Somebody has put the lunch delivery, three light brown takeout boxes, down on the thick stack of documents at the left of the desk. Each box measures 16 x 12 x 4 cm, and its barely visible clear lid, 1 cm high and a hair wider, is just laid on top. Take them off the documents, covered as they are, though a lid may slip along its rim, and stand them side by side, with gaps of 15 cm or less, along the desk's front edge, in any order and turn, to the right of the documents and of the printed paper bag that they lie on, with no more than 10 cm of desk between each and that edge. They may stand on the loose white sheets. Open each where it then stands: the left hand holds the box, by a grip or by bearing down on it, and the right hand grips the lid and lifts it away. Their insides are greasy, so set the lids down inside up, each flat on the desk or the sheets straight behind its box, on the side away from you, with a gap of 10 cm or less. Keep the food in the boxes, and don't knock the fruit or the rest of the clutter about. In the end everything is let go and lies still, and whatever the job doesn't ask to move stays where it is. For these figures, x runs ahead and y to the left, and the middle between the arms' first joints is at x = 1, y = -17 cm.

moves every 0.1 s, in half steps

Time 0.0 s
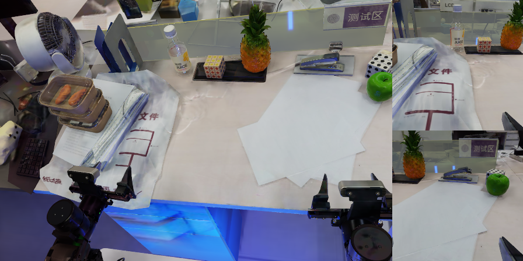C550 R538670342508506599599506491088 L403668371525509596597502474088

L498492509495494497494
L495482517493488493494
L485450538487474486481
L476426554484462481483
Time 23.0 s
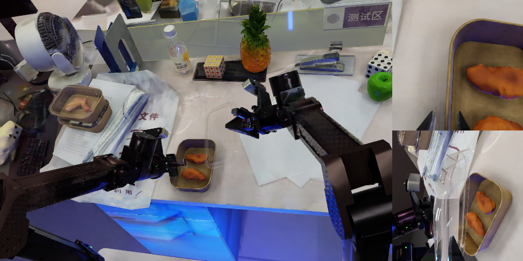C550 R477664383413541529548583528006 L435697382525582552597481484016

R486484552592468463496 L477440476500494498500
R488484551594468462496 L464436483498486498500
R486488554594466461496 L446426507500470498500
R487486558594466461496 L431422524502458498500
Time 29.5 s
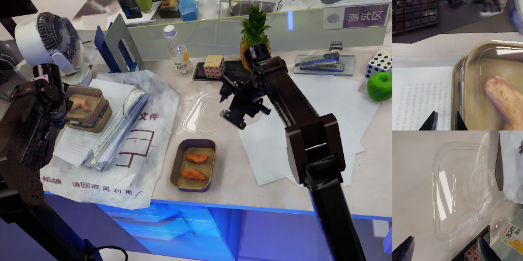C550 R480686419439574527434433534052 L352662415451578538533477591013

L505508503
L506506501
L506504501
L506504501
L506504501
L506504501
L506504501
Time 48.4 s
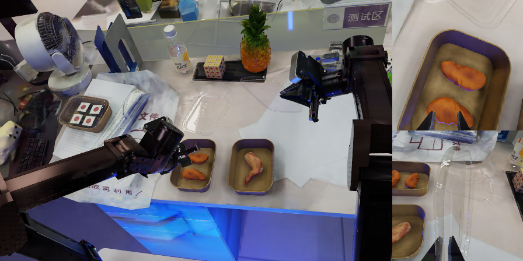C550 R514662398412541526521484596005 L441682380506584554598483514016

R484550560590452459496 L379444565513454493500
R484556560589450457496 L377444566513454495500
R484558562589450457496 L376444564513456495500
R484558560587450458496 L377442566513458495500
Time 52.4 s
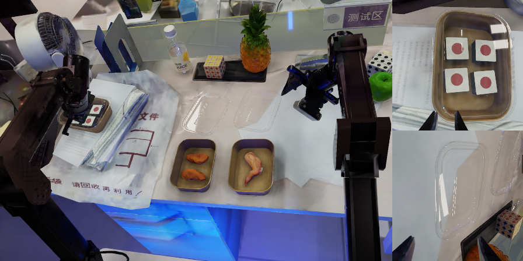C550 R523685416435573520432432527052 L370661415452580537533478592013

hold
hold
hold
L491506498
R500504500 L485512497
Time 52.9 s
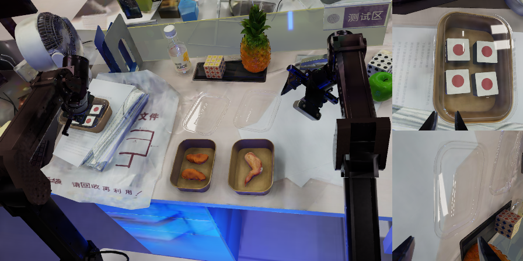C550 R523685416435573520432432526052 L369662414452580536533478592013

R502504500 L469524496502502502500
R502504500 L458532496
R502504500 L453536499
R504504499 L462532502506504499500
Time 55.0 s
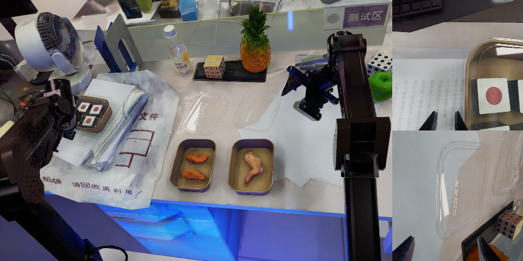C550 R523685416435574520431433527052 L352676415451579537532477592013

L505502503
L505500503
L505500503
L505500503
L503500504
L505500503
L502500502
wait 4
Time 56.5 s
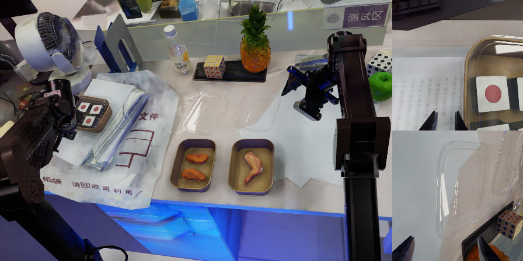C550 R523685416435574520431433527052 L352676415452579538533477591019

L500500500500500500530
L500498500500500500518
hold
hold
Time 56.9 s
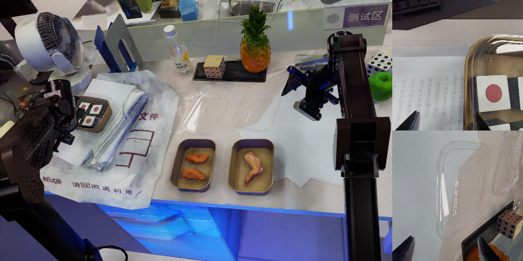C550 R523685416435574520431433527052 L352677415452579538534477591042

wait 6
L501500504
L504498509
L505504513
L505512513
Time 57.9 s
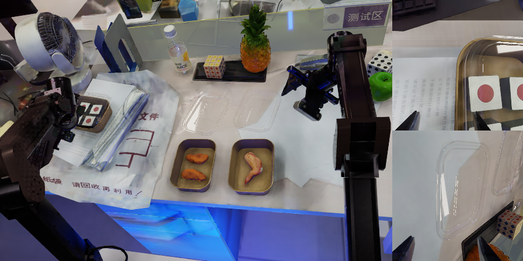C550 R523685416435574520431433527052 L353676417452579539534476591042

L504514511498500500486
L504516511498500500486
L504516511500500500480
L503516514500498500487
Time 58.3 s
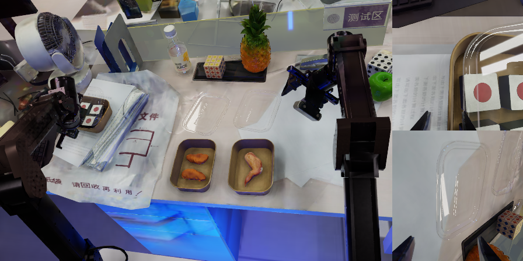C550 R523685416435574520431433527052 L354678419452579538534477591021

L502518512500498500491
L502522508
L499518506
L499520506
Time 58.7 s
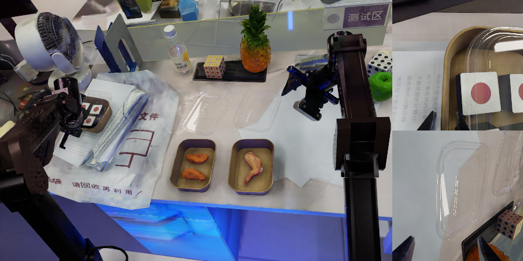C550 R523685416435574520431433527052 L354680420452579538534477591015

L499514504
L498510502
L498506500500500502485
L498506500500500502485
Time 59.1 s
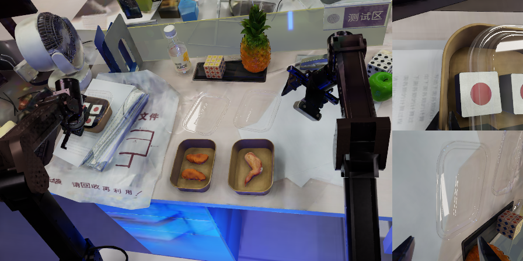C550 R523685416435574520431433527052 L354681421452579538534477591004

L498506500
L498506500
L498504500
L498506498
L499500496
L499494496
L502478489
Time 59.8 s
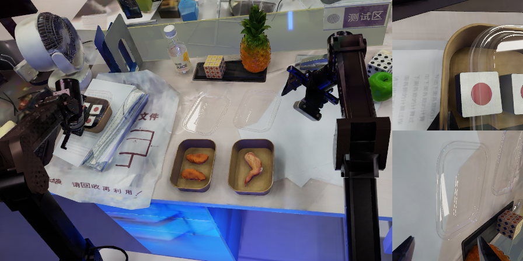C550 R523685416435574520431433527052 L354681420452579538534477591003

L503462483
L503446483
L503440483
L503452485
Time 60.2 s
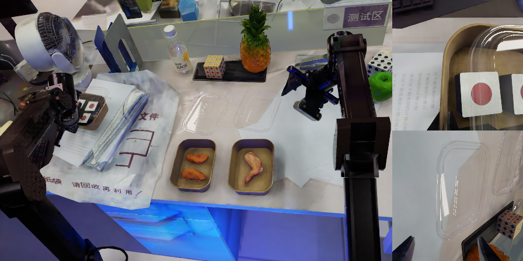C550 R523685416435574520431433527052 L355673417453579538534477591003

L502466487
L499484494
L498492498
L498494502
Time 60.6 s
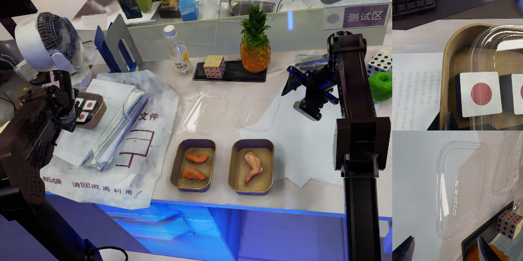C550 R523685416435574520431433527052 L355670416453580537534478591003

L498492502
L498494502
L498494502
L498494502
L496494503
L496494503
L496494503
L496494503
L498494502
L498494502
L496494503
L498496502
L498496500
L498496500
L498496500
L506496499
L516496497502502502498
L541498492500510502498
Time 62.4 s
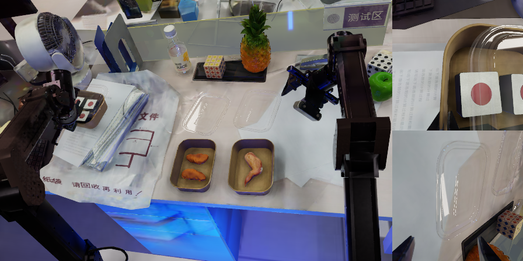C550 R523685416435574520431433527052 L357669416453579538535477591003

L561498490500514502498
L589498486500522502498
L604498481500526502498
L618498476498528502498
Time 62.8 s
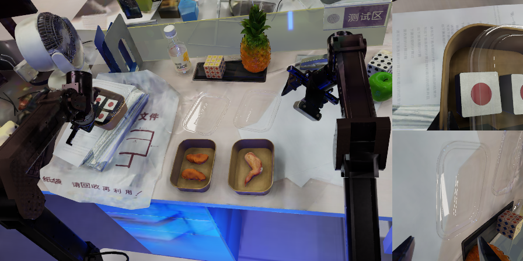C550 R523685416435574520431433527052 L376668413460579546550477583003

L621498473498528502498
L622500469498528502498
L622500467498530502498
R503498495495506503500 L621500463498530502498
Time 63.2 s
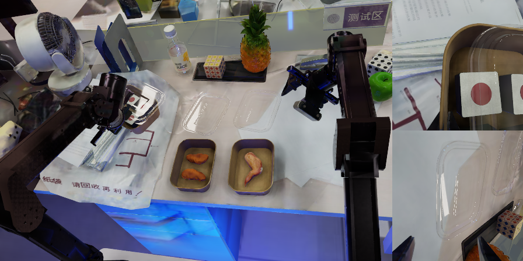C550 R523685416435574519431433527052 L402668407470579553567478571003

R508494488491512506500 L620500459498530502498
R519486474478526513500 L620502457498528502498
R527478464468538521500 L622500459498530502498
R535472452455550530500 L623500463500530502498
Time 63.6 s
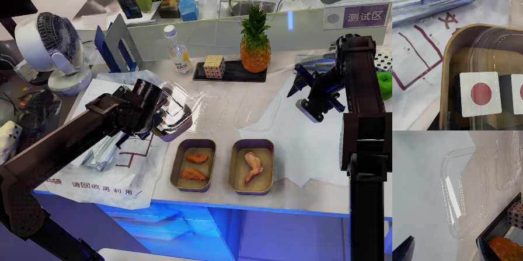C550 R527683410433572519443434549052 L427667399482580557581479555003

R542470445449556533500 L621502461498530502498
R541468441446560535500 L623502461499530504498
R539466441444560536500 L623502461499530504498
R537468441444560538500 L623502461501530504498
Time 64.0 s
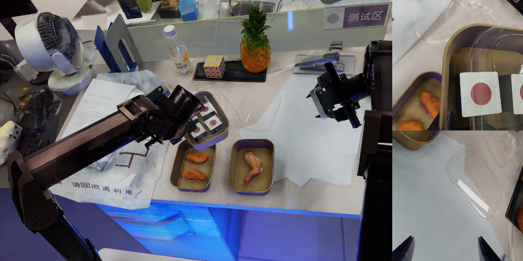C550 R536678398428566523479449583052 L452667391495580559591479536003

R539470439442560538500 L621502461500530502498
R541470439442560538500 L623502461500530502498
R539470439442560538500 L623502463499532504498
R537476439442560538500 L627504460499534504498
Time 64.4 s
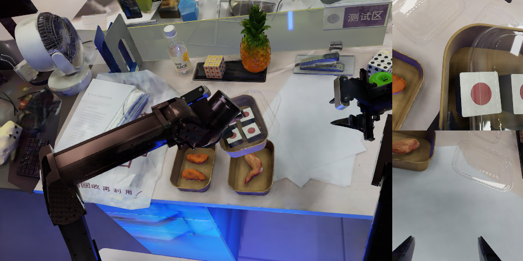C550 R545673385426560529521480596052 L477667384507580560596479517003

R535482442442558538500 L626506458497534505498
R534494444440558539500 L626506456497534505498
R534502446441558541500 L623508455497534505498
R532510449441556543500 L610518459497532505498
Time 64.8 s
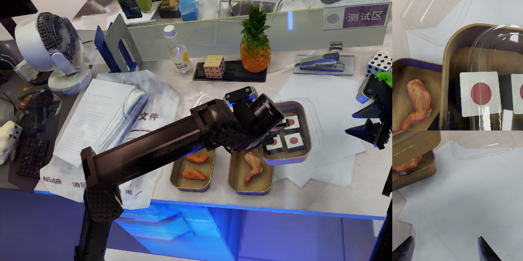C550 R551672373425556536554521581052 L502667376519581556598480497003

R531516451441556543500 L599530464497528505498
R531520453441556543500 L576550472497522505498
R533520452441556541500 L559566478499516504498
R534520454441556543500 L542580485498510500498
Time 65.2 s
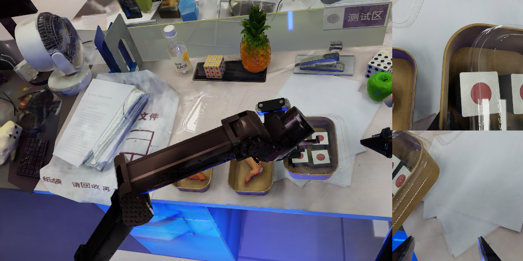C550 R558676363426553542568559544052 L515677371523582553597482485003

R531520453441556543500 L533588491
R531522453441556543500 L526592497
R533522452441556541500 L524592497
R530522455446550537500 L520574496
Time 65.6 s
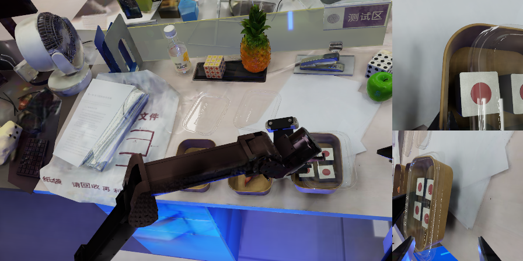C550 R564680355430552548558582496052 L518694370523582552597482484003

R526520458449544533500 L516556497
R518514470464530524500 L512536498
R510510480475520517500 L508528498
R502506491486510511500 L504522497
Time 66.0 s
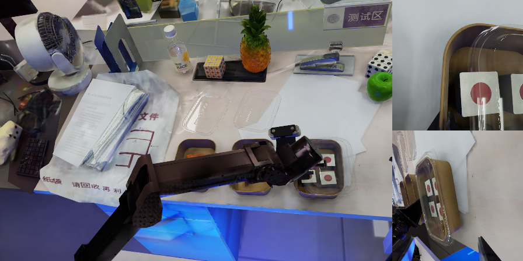C550 R567681350432554551545584471052 L519699370524582552597481484003

R499504496493504507500 L504520497
R498504498 L501516496
R498504498 L499512496
R498504498 L499512496
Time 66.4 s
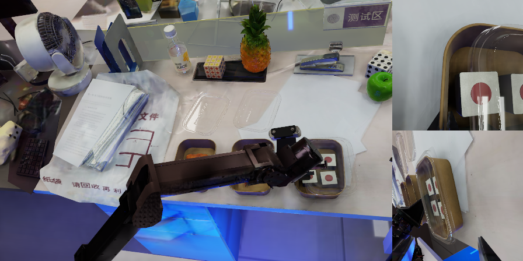C550 R567681350432554551544584468052 L520700371525581553597480484003

R500504498 L499512496
R498504498 L499512496
L499512494
L499512494
L499512496
L499512496
L499512496
L499514494
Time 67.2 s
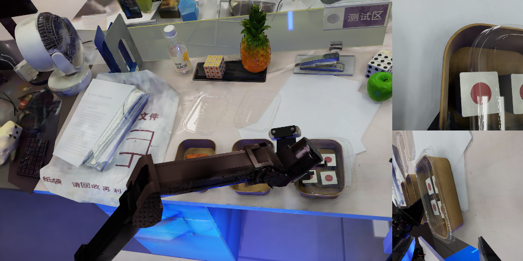C550 R567682350432553550542585468052 L520700371525581553597480484003

L499512496
L499512496
L499512496
R493504507500496500500 L499508496
R487508515500492500500 L500504498
R471518530500478500500 L500504498
R460528543502468498500 L499504496
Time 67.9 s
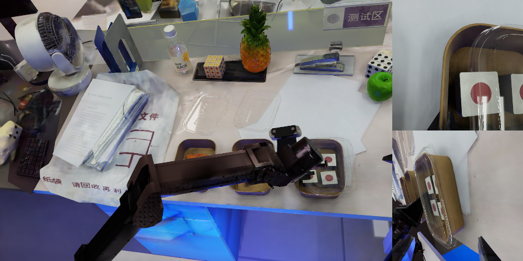C550 R565684352429553546543585470052 L520700371525581553597480484003

R450534547500462498500 L499506496
R450534545500462498500 L497506496
R469522527500474498500 L497506496
R467518519500482498500 L499506496
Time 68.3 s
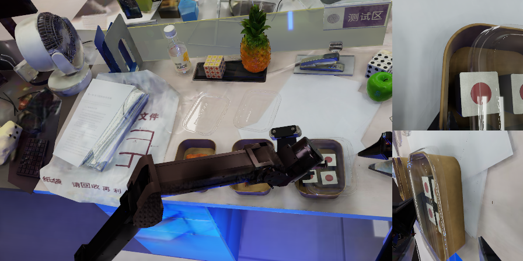C550 R555690361420552529548586481052 L520700371525581553597480484003

R463516520499484496500 L499506496
R453516522499488496500 L497506496
R453512518499494496500 L497506496
R466504513 L500506498
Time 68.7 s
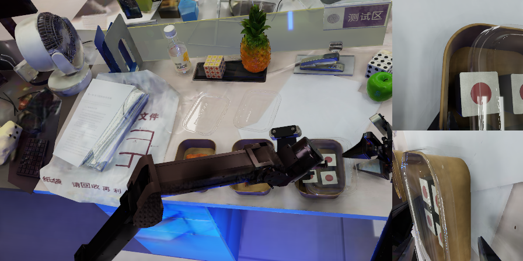C550 R547693364418553522550585483052 L520700371525581553597480484003

R476498513 L500506498
R489496508502502500486 L497506496
R501496504502502500486 L497506496
R509494502502502500476 L497506496
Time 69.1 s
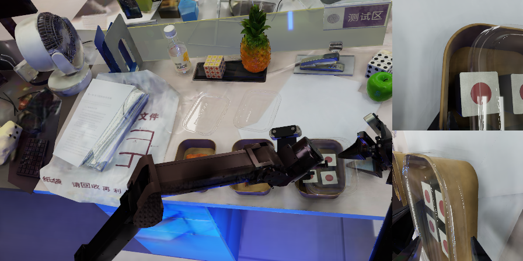C550 R544693364418553523550585484040 L520700371525581553597480484003

R511494502502502500483 L497506496
R512496500502500498477 L497506496
R512500500500500498484 L497504496
R512506498499498494479 L497506496
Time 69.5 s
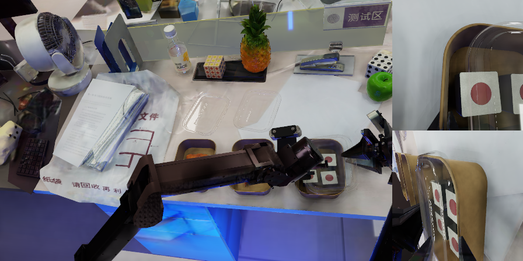C550 R545690365417549525547587485020 L520700371525581553597480484003

R512516498498498490481 L497506496
R511518496496498491482 L497504496
R511520496496498491482 L497504496
R511520496496498489490 L497506496
R513512495496500491490 L497506496
R513504495499502494490 L497504496
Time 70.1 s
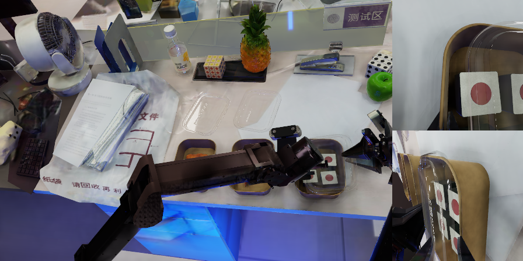C550 R545689365416548526546588485018 L520700371525581553597480484003

R515480495500506500490 L497504496
R517462494503512504490 L497506496
R523450493503516505486 L497504496
R527448492503520505490 L497504496
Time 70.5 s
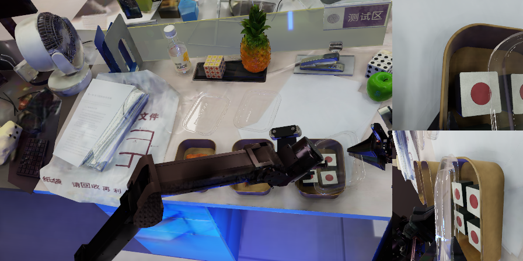C550 R548682364416543534539591483007 L520700371525581553597480484003

R537444492504524507493 L497506496
R541448492503524505495 L497504496
R531460494501520504495 L497504496
R528468496500516502495 L497506496
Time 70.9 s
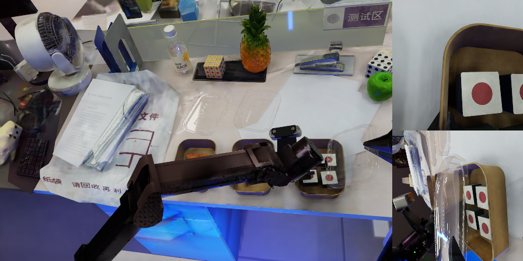C550 R554674363420540546534592479006 L520700371525581553597480484003

R526474497500514502495 L497506496
R528478496500514500495 L497504496
R524478497502512500495 L497504496
R518480500502510500495 L497504496
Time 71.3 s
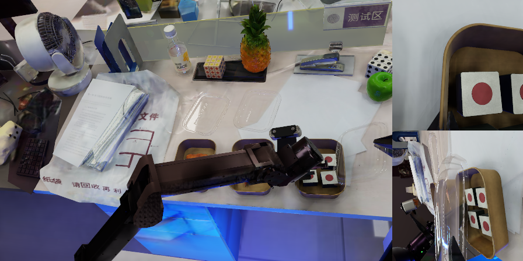C550 R559672362424540551532592476006 L520700371525581553597480484003

R515484501502508500495 L497504496
R514484499502508500495 L497506496
R514484499502508500495 L497506496
R516484501502508500495 L497504496
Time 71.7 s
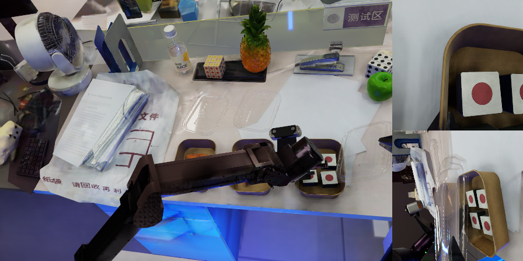C550 R561670361426539554530592474006 L520700371525581553597480484003

R513486502502506500495 L497504496
R507488503 L497504496
R502490502 L497504496
R500490502 L497504496
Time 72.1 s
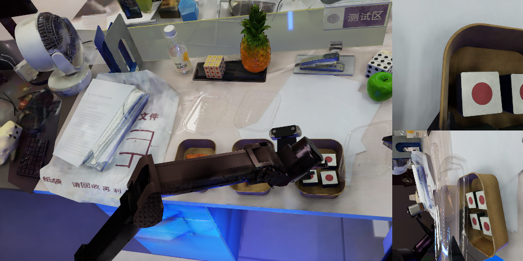C550 R563669361427539556529592474006 L520700371525581553597480484003

R500492502 L497504496
R500492502 L497504496
R500492502 L497504496
R500492502 L497504496
R500492502 L497504496
R500494502 L497504496
L498504498
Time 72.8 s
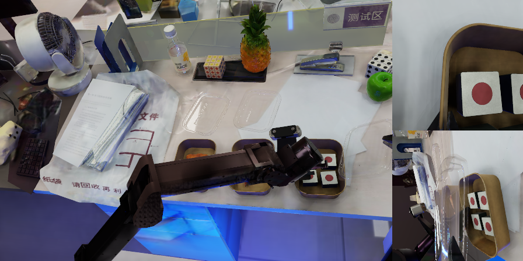C550 R563668361427539556529592474006 L520700371525581552597480484003

L500504498
L500504498
L500504498
R499496506507496494495 L500504498500500502515
R498494511514494489496 L500504498500500502515
R492486522534482475495 L497496496500500500511
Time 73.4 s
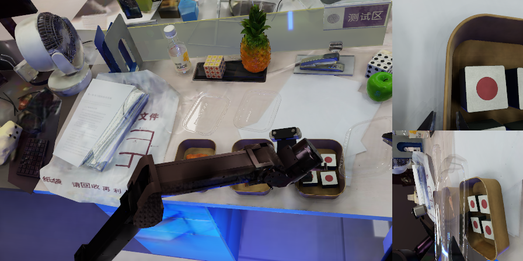C550 R562667362428539557534592480006 L519702369524583551597483483016

R488480531548474464495 L500482498
R484472544563464450495 L498460488505498495500
R486470550574458444496 L496438480507496494500
R484468552579456439496 L489426476507496494506
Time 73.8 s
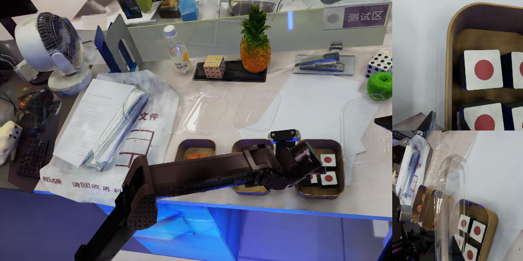C550 R560663370427539556560577524006 L517697365524584549597484481017

R484470552580456441496 L482422479507494494506
R484474552579456439496 L471416488507494494518
R484474554580454441496 L465414491507494494515
R484492554578454441496 L460412494507494494528
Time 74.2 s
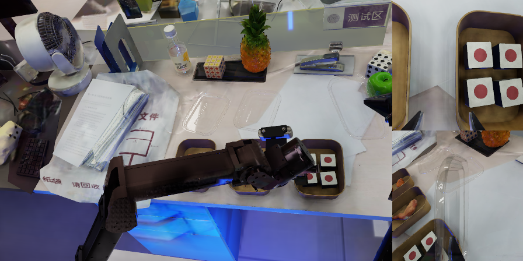C550 R557658380426539554566528570006 L511684360524584549597483481040

R483504557578452441496 L456410495507494494521
R483524558576450442496 L459420498505494495526
R484536560576448440496 L465428501505494495516
R484552560573446438496 L476450503505494495513
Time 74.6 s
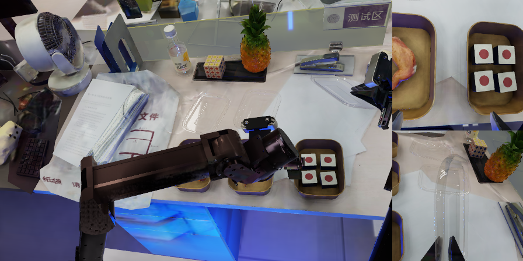C550 R554662391423540549540471587006 L504672358524584549597483481070

R484560560573446436496 L487464505507494494506
R484564560573446436496 L497476507507494494500
R484564560573446438496 L502482510507494494500
R485564558569448439496 L502484512507494494500
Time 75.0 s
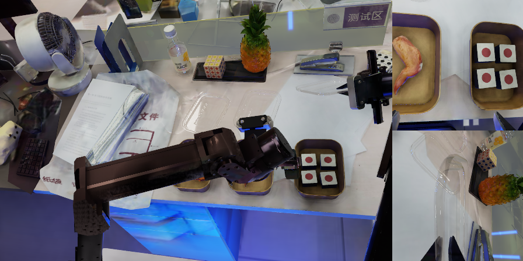C550 R551671403423547543494427568006 L502670357524584549597483482075

R487564556566450442496 L505482513507494494500
R489566547553460450496 L505484513507494494500
R490566539543468459496 L505484513507494494500
R491568528526480468496 L504484511507494494500
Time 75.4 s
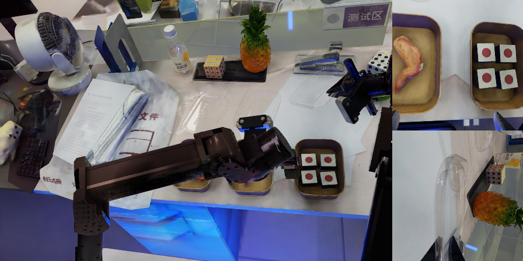C550 R548681412427554541459417537006 L502670357523584549597484482075

R492568520514488477496 L504484511507494494500
R496564511503494485496 L507484513507494493500
R500562508500498490496 L507484513507494493500
R503554504496500491508 L507484513507494493500
